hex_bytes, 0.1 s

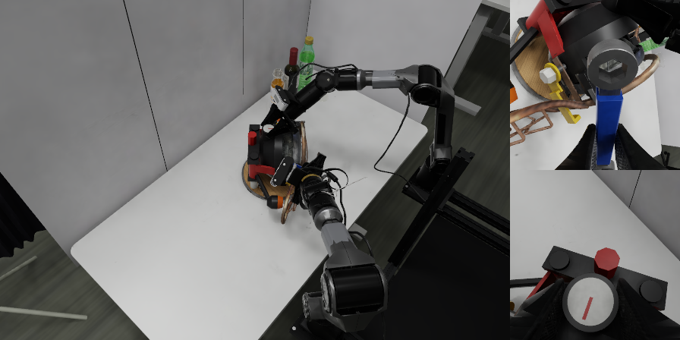R 40 831 807, -74 62 -25, -31 1 95, 42. L 138 826 642, 1 61 79, 47 -70 53, 15. Camera 1054, 0 79 62, 100 0 0

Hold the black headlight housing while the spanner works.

7FA8137F87537F988ABF97517F780884D75B770FFF
